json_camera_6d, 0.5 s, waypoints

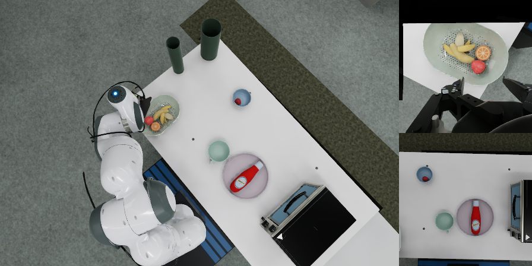R -307 -92 1181, -3 11 99, -36 93 -11, 88. Camera 1299, 0 -13 -99
{"arm": {"position": [-0.307, -0.092, 1.181], "rotation": [0.934, 0.356, -0.014, -0.356, 0.928, -0.114], "gripper": 0.088}}

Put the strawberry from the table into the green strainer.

{"arm": {"position": [-0.299, -0.094, 1.126], "rotation": [0.932, 0.359, -0.050, -0.362, 0.924, -0.121], "gripper": 0.088}}
